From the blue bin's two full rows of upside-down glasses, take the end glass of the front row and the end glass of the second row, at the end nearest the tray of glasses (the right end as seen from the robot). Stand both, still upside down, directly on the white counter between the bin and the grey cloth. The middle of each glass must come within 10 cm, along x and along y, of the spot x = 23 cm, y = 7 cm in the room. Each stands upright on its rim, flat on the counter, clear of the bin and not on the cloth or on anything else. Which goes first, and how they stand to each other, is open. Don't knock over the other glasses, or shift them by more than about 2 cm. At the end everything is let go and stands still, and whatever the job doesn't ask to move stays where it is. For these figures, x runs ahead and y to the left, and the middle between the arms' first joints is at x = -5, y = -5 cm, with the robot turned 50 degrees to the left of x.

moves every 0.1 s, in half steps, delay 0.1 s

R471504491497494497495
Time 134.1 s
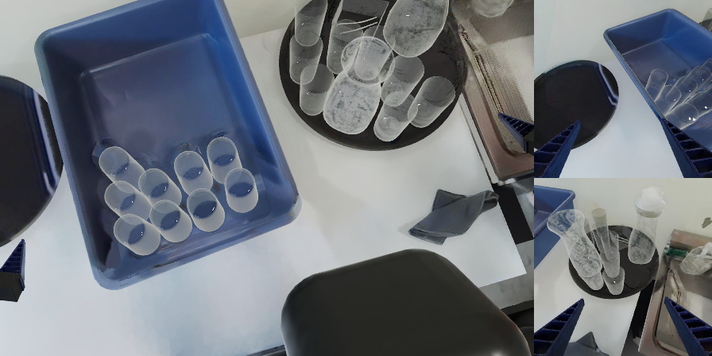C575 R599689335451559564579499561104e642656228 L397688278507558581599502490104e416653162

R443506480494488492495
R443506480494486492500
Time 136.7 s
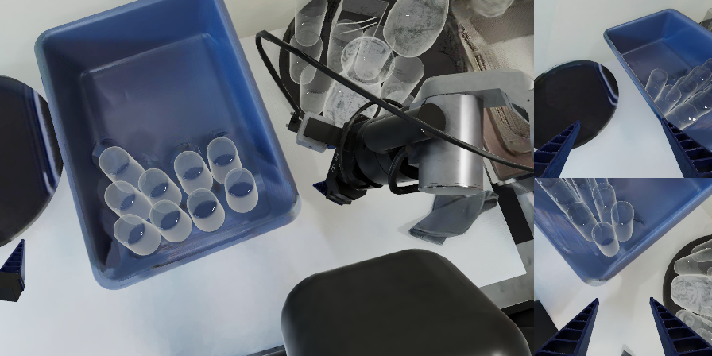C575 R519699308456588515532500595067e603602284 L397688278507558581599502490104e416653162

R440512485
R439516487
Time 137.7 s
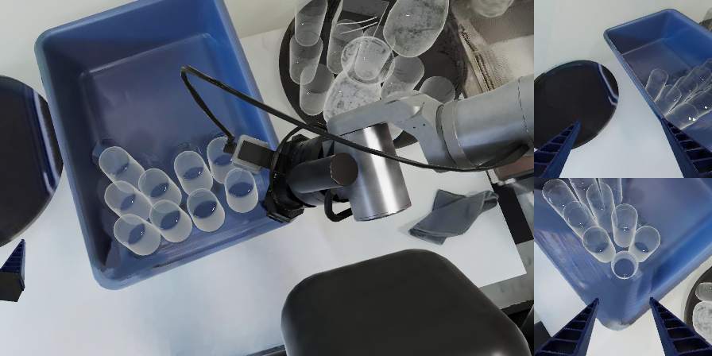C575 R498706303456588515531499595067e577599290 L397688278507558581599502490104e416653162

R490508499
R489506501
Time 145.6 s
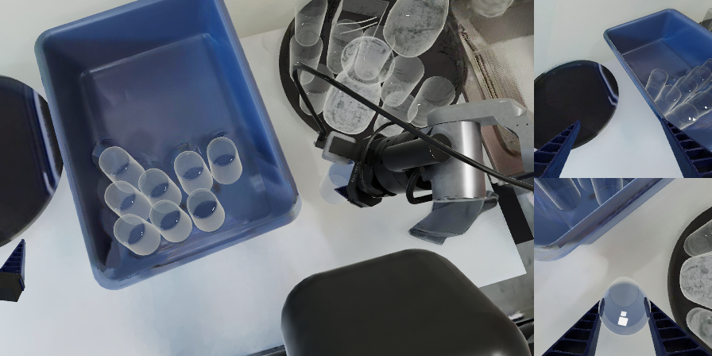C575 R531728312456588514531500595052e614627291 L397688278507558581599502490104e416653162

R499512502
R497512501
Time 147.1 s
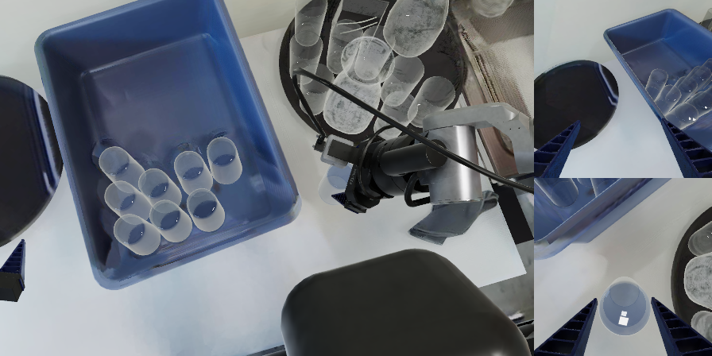C575 R531731312455588514531500595070e613629293 L397688278507558581599502490104e416653162

hold
hold
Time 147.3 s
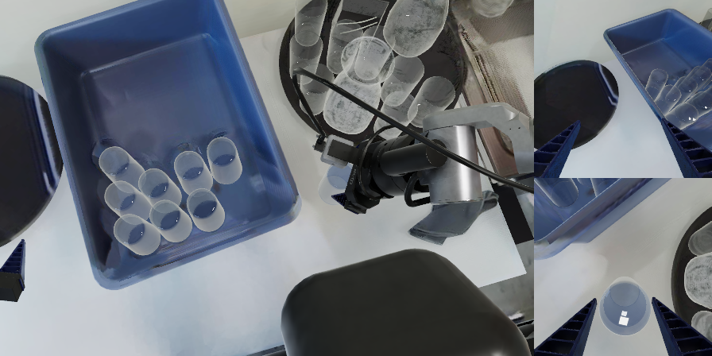C575 R531731312455588514531501595072e613629292 L397688278507558581599502490104e416653162

R497458501
R495416503
R469412511505494506500
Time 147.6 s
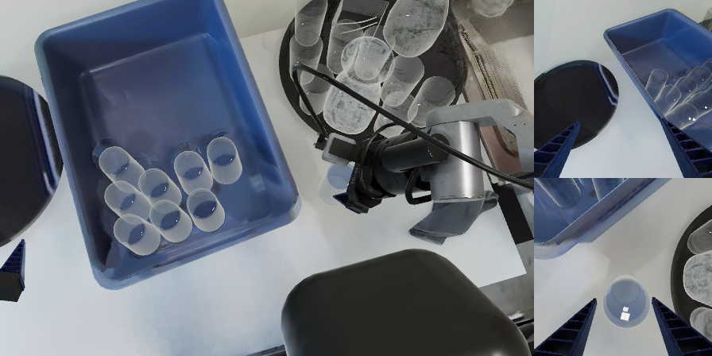C575 R531729311456589513532502595072e613627292 L397688278507558581599502490104e416653162

R452430514504488508500
R442456518502488507492
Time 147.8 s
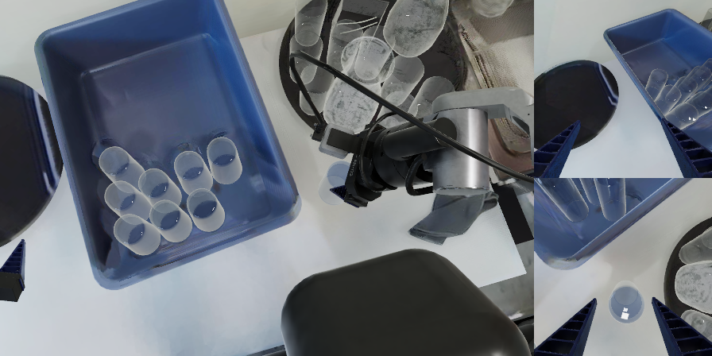C575 R527718312453588513529501596072e614623290 L397688278507558581599502490104e416653162

R435472520504488508492
R432486517504488508495
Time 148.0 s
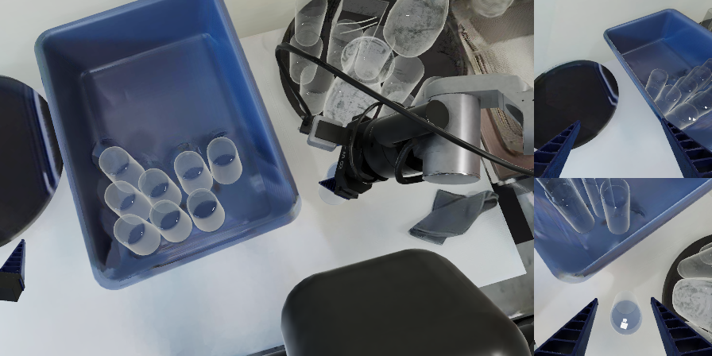C575 R521714314451586511524501597067e610622292 L397688278507558581599502490104e416653162

R431490518502488507500
R431494518501488509500
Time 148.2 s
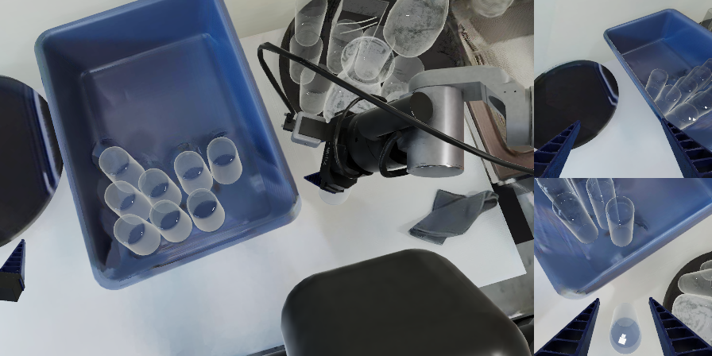C575 R516713315449585510521501598065e607622294 L397688278507558581599502490104e416653162

R433498519501488509500
R439502515502490507500
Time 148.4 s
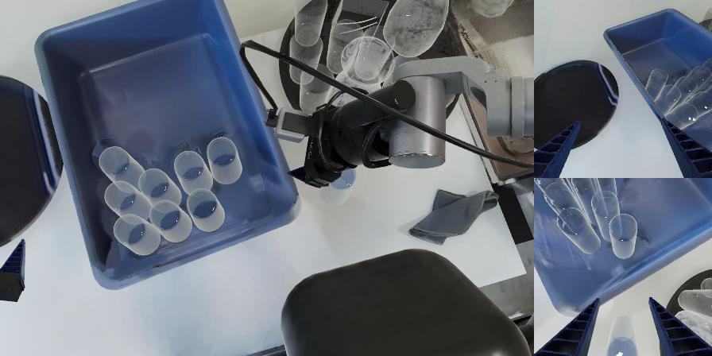C575 R509712317446584508516501599064e602623297 L397688278507558581599502490104e416653162

R447500515502492507500
R459500510501492504500
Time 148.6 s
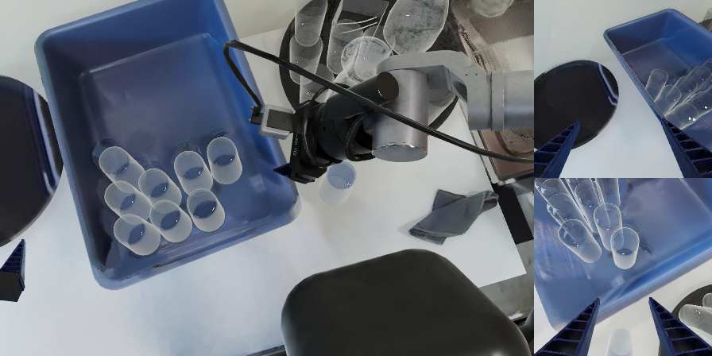C575 R502712318443582506512500599064e598625299 L397688278507558581599502490104e416653162

R479500508
R481500507499498502500
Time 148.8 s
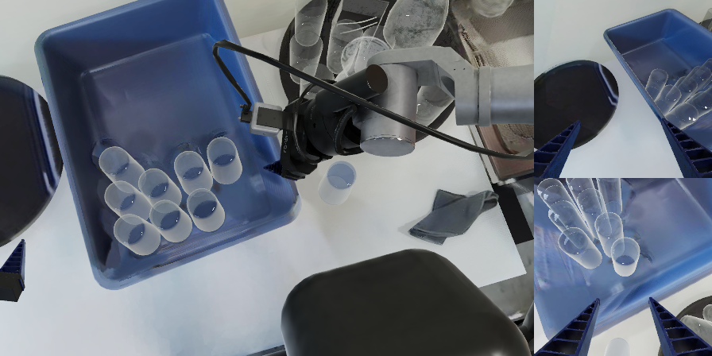C575 R497712320442581505509500600064e595627301 L397688278507558581599502490104e416653162

R479500506
R480500504501498503500
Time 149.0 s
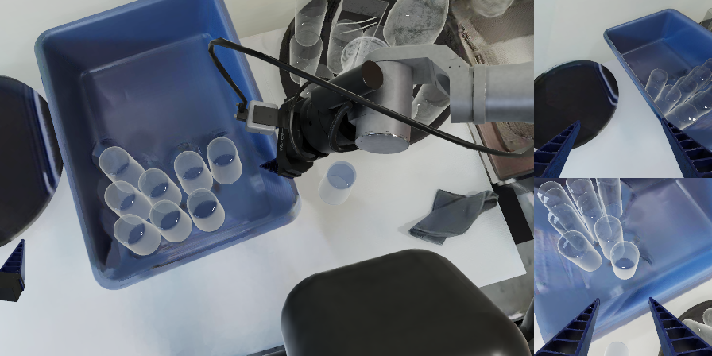C575 R496712320441581504508500600064e594627301 L397688278507558581599502490104e416653162

R484500503
R486500504
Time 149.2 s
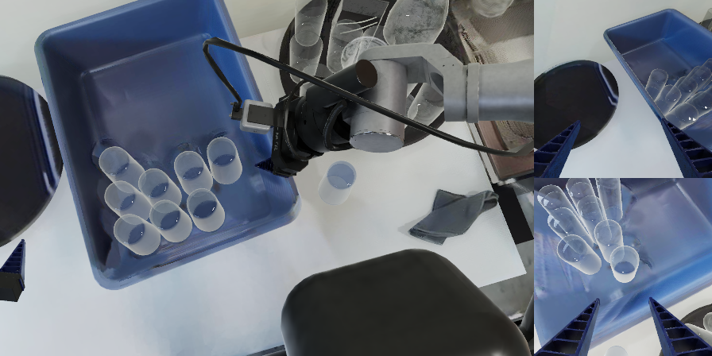C575 R494712321441580504507500600064e592628302 L397688278507558581599502490104e416653162

R486498504500498500500
R487500502
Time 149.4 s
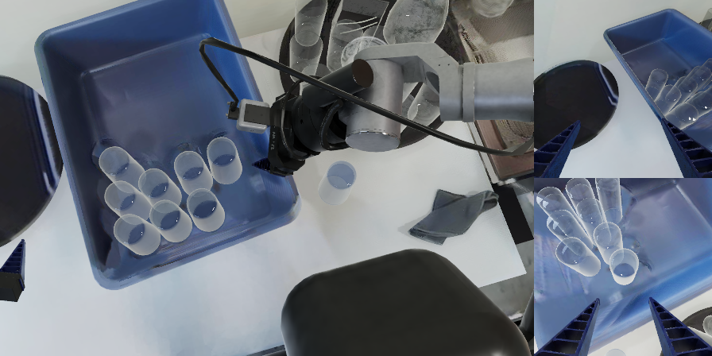C575 R492712321440580504507500600064e591628303 L397688278507558581599502490104e416653162

R489500503
R491500501499498502500
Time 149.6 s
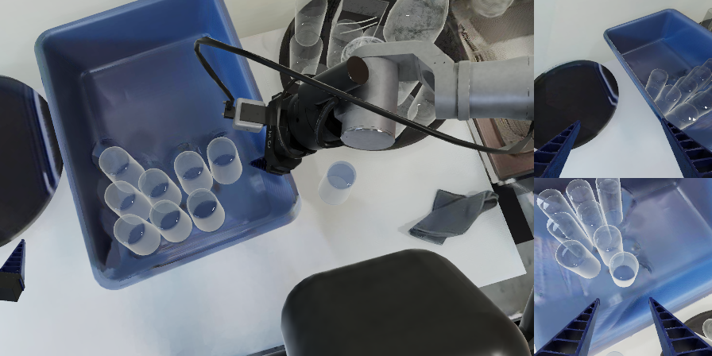C575 R491712321440580504506500600064e590628303 L397688278507558581599502490104e416653162

R493500502
hold
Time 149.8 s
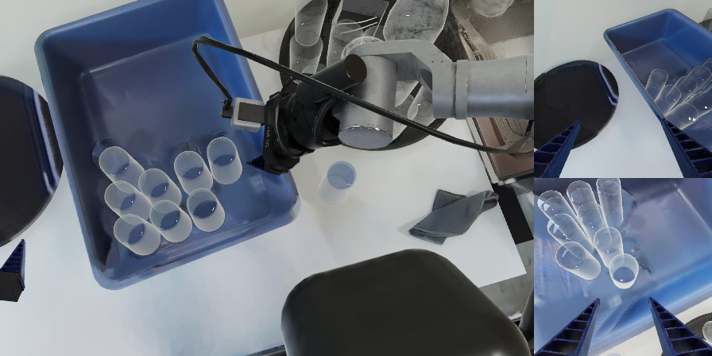C575 R490712321440580503506500600064e589629303 L397688278507558581599502490104e416653162

hold
hold
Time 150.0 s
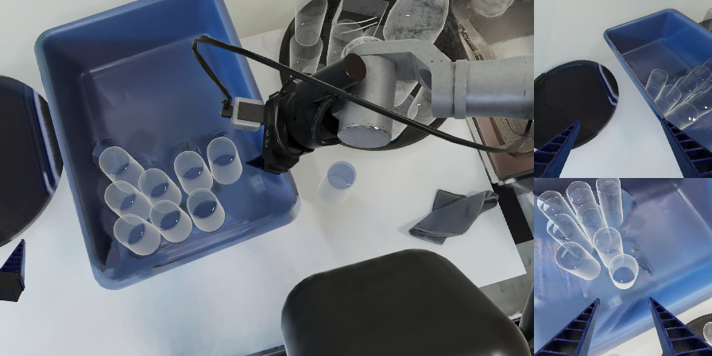C575 R490712322440580503506500600064e589629303 L397688278507558581599502490104e416653162

hold
R481522500
R466546502
R479536500
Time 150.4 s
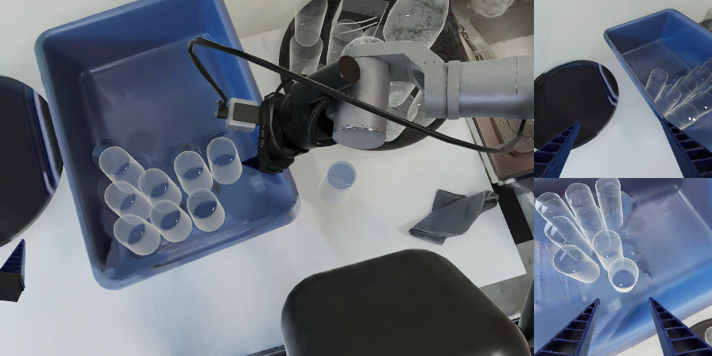C575 R488713322439579503505500600064e587630304 L397688278507558581599502490104e416653162

R484530503
R475532505
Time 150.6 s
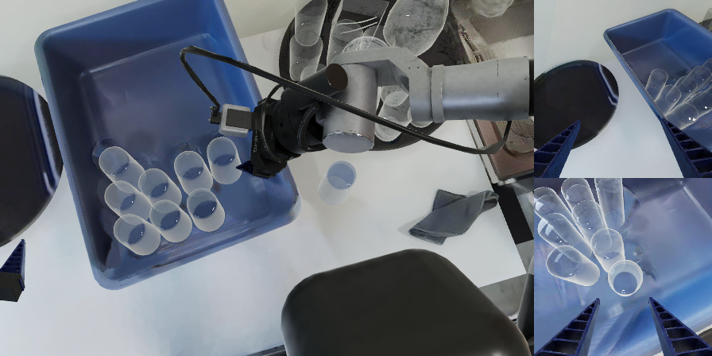C575 R485719322440580503505500600064e583633305 L397688278507558581599502490104e416653162

R477536499
R489520503
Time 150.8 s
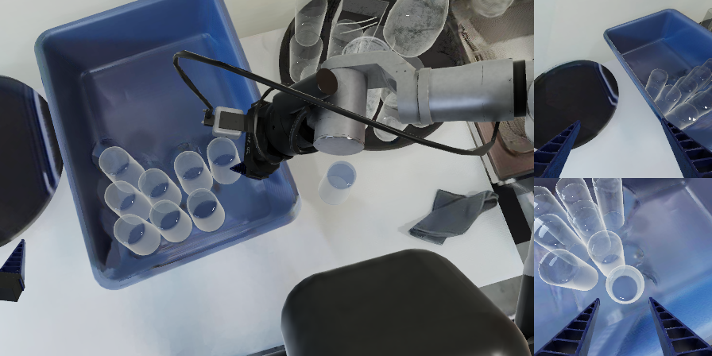C575 R482722322440580503505500600064e580635306 L397688278507558581599502490104e416653162

R492516504
R489518503
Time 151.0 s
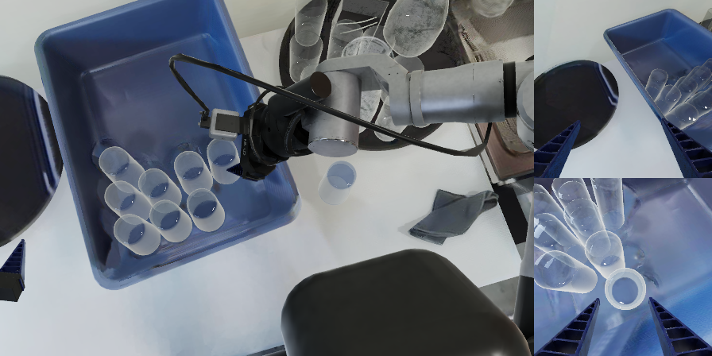C575 R481724322440580503505500600064e578636306 L397688278507558581599502490104e416653162

R489520501
R493516502
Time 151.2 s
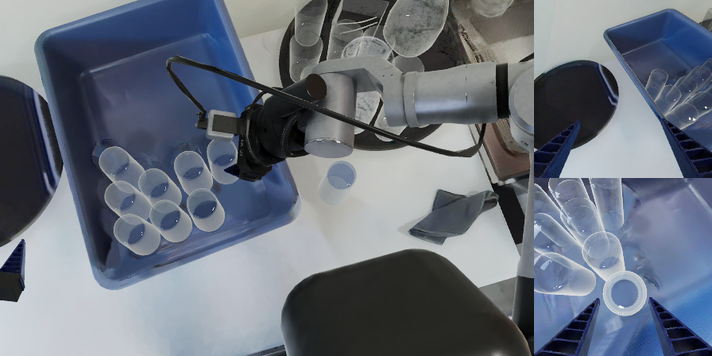C575 R479726322440580503505500600064e577637306 L397688278507558581599502490104e416653162

R495512503
R493510502
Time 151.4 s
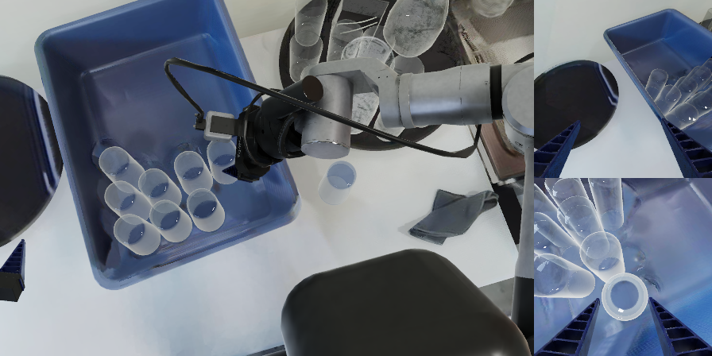C575 R479727322440580503505500600064e576638306 L397688278507558581599502490104e416653162

R493510502
R496510501
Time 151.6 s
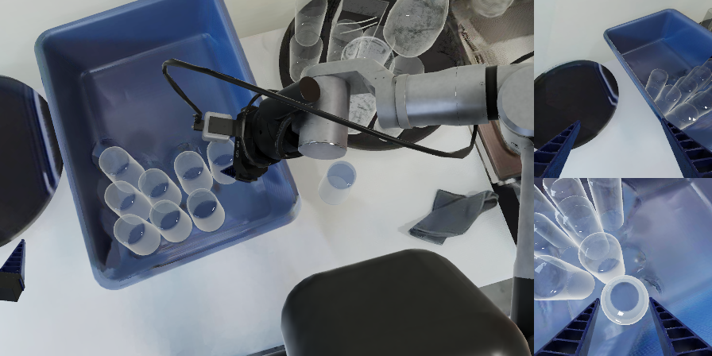C575 R478728322440580503505500600064e575639306 L397688278507558581599502490104e416653162

R496510501
R497508501e500516500
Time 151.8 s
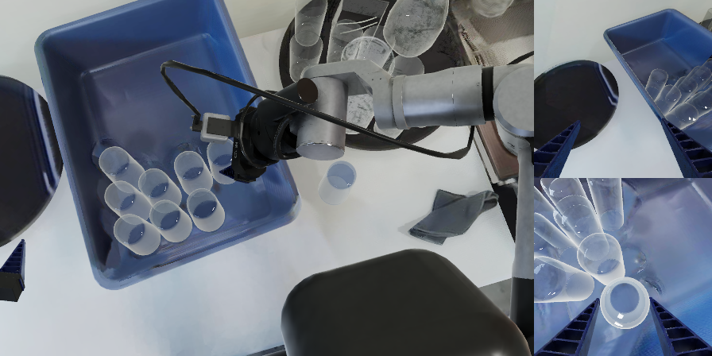C575 R477729322440580503505500600064e574639306 L397688278507558581599502490104e416653162

R499504502e504514501
hold
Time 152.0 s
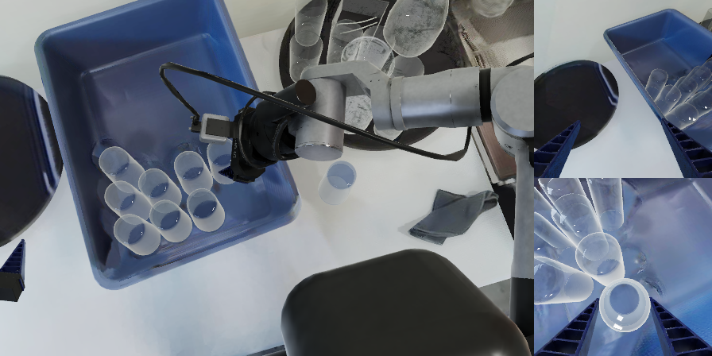C575 R477729322440580503505500600064e574641307 L397688278507558581599502490104e416653162

hold
hold
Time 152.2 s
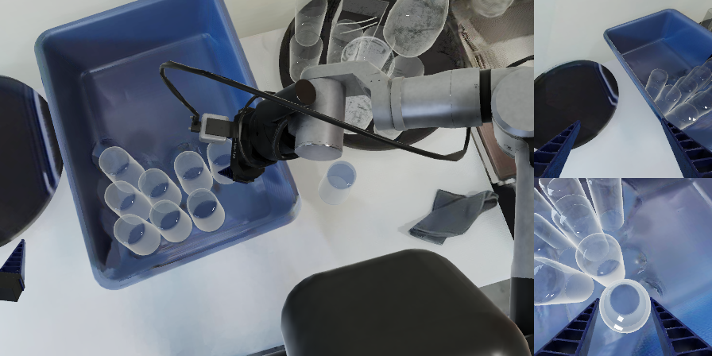C575 R477729322439580503505500600064e574641307 L397688278507558581599502490104e416653162

hold
R502502501500500500492
R502500501500500500492
R501500503500500500484
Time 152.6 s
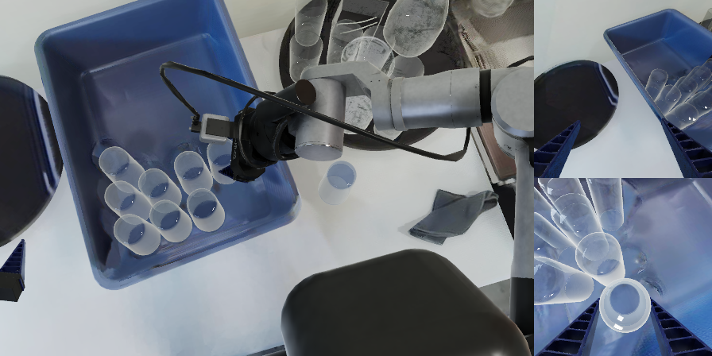C575 R477730322440580503505501600059e574641307 L397688278507558581599502490104e416653162

R501500503500500500484
R502500501500500500484
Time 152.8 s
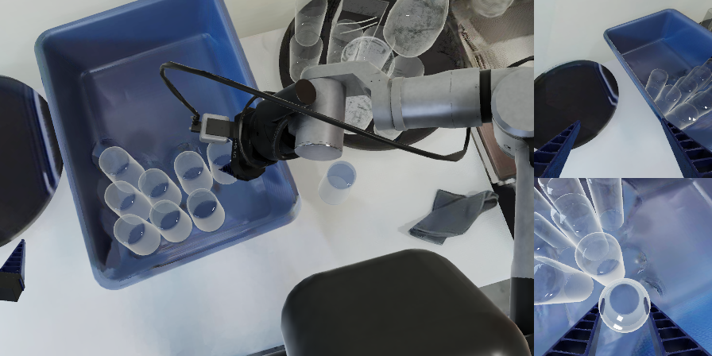C575 R477730322440580503505500600052e574641307 L397688278507558581599502490104e416653162

R502500501500500500492
R502500501500500500492
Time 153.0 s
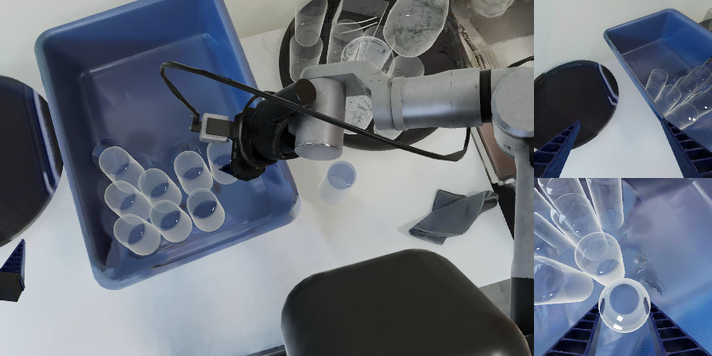C575 R477730322440580503505500600052e575641307 L397688278507558581599502490104e416653162

R504476501500500500492
R508452502
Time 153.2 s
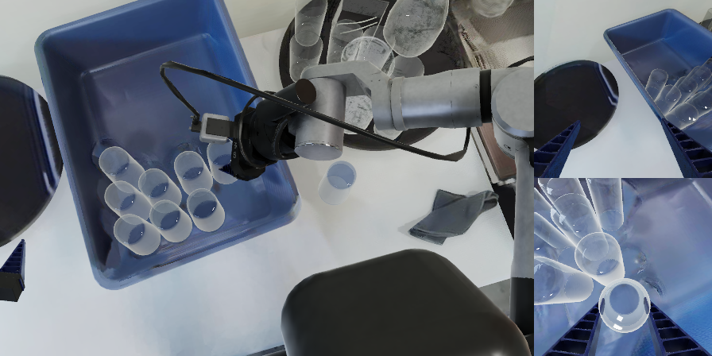C575 R477730322440580503505500600052e575641307 L397688278507558581599502490104e416653162

R506418502
R509400497
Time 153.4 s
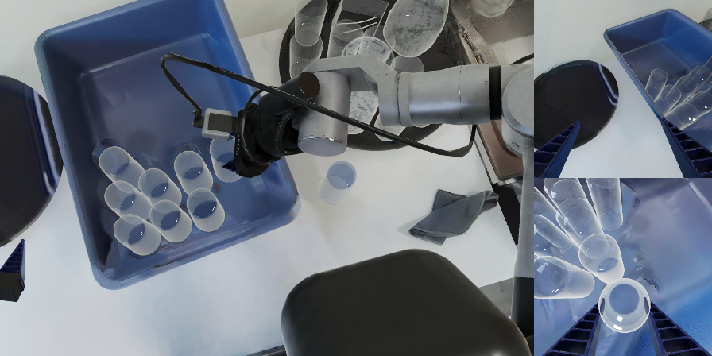C575 R478726322440580503506501600052e576639306 L397688278507558581599502490104e416653162

R514392494
R518392489
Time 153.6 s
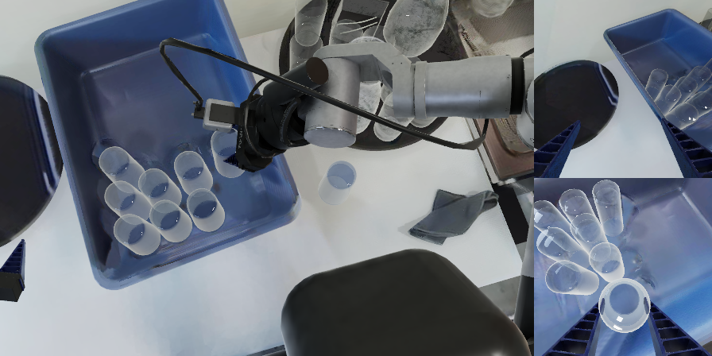C575 R481714322440580503506501600052e580633305 L397688278507558581599502490104e416653162

R521392488
R521394486
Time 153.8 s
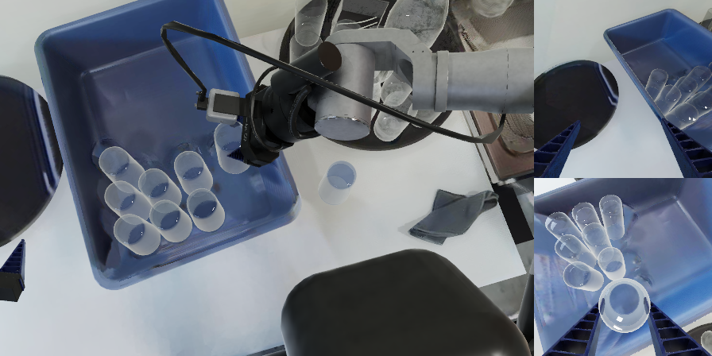C575 R483703321440580503506501600052e584627304 L397688278507558581599502490104e416653162

R511436491
R499476496
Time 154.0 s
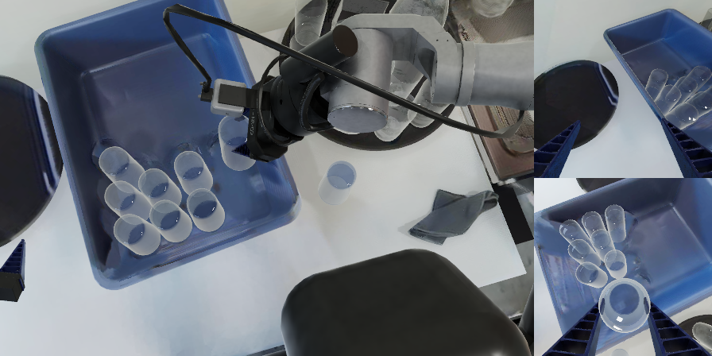C575 R485694320440580503506501600052e587623302 L397688278507558581599502490104e416653162

R499498497
hold
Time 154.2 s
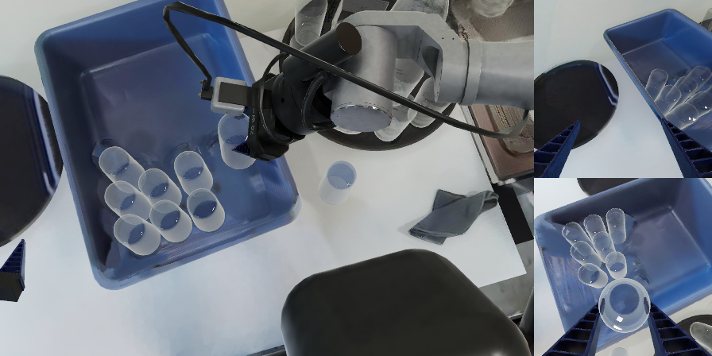C575 R485693320440580503506501600052e588622301 L397688278507558581599502490104e416653162

hold
R523498486
R548498473500498500490
R558500468502496501490
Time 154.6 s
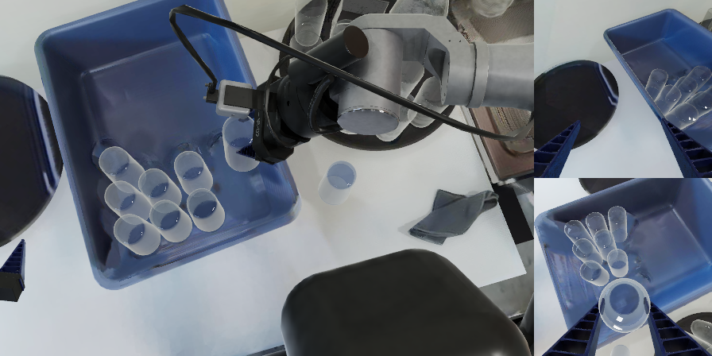C575 R489693318440580503505501600052e591622301 L397688278507558581599502490104e416653162

R557500465
R557500463500496500490
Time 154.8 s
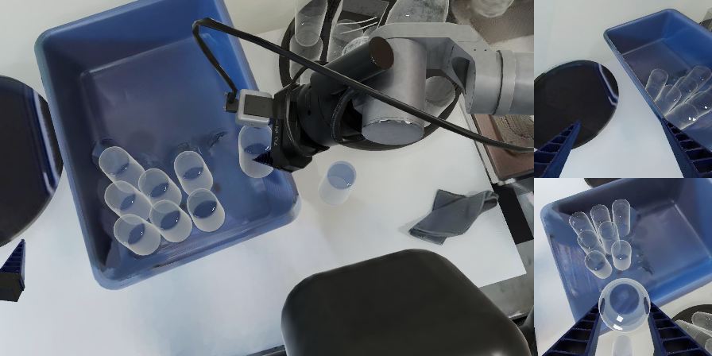C575 R495693315440580503504500600052e597621298 L397688278507558581599502490104e416653162

R557500465
R557498465500496500490
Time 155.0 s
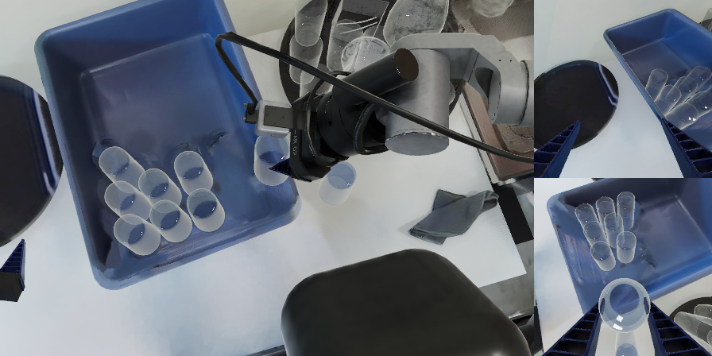C575 R499693312440580502503500600052e602621296 L397688278507558581599502490104e416653162

R555498465
R557498465499496502490
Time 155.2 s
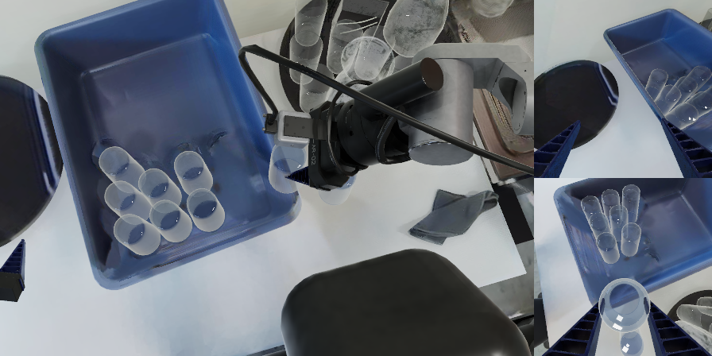C575 R507693308440580501502500600052e609620292 L397688278507558581599502490104e416653162

R557500465
R556502467500498500490
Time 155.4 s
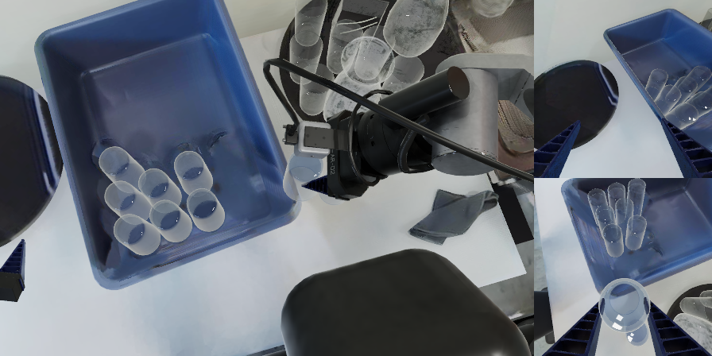C575 R513693305440580500501500600052e615620288 L397688278507558581599502490104e416653162

R554504467500496500490
R554510467
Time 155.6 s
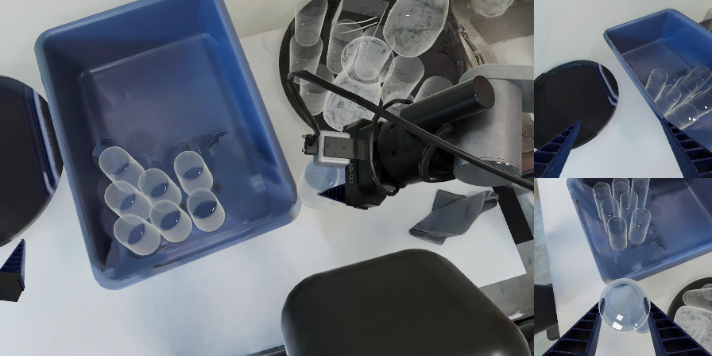C575 R519693301440580500500500600052e620620283 L397688278507558581599502490104e416653162

R554516467500498500490
R552524466
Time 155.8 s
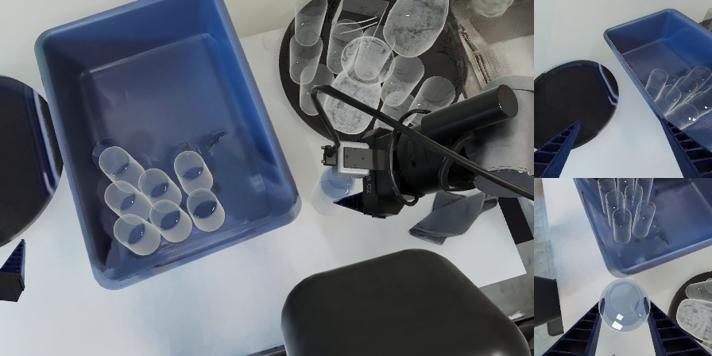C575 R525694298440580499498500600052e625621277 L397688278507558581599502490104e416653162

R551530470497498501490
R544540472
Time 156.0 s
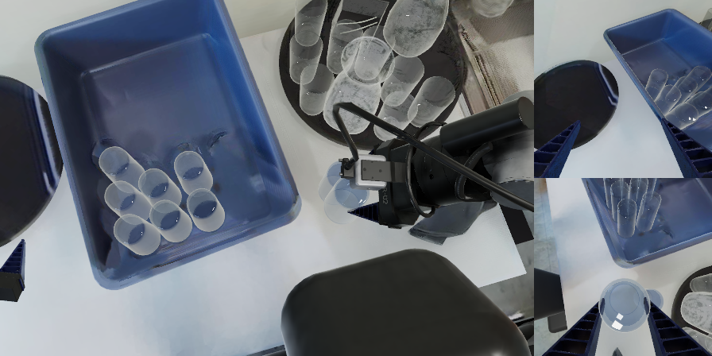C575 R531697295440580499497500600052e629621272 L397688278507558581599502490104e416653162

R539548476
R532556478
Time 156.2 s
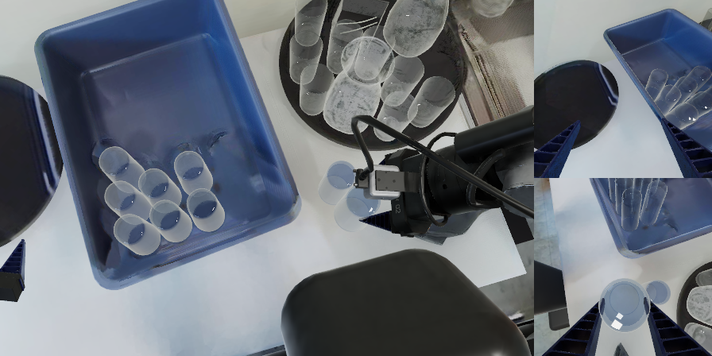C575 R535701293440580498497500600052e632622268 L397688278507558581599502490104e416653162

R524560482
R517562484
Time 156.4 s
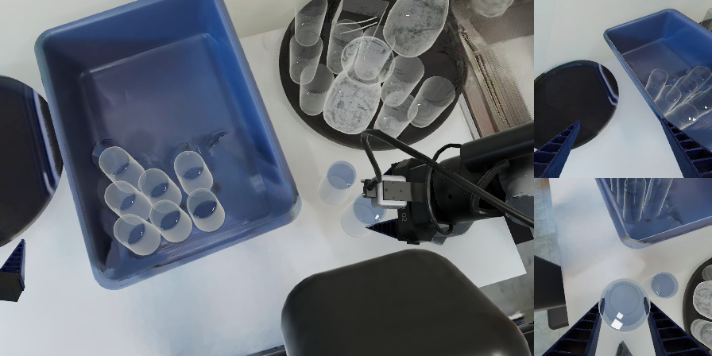C575 R538707291440580498497500600052e633623266 L397688278507558581599502490104e416653162

R512564489
R503538490
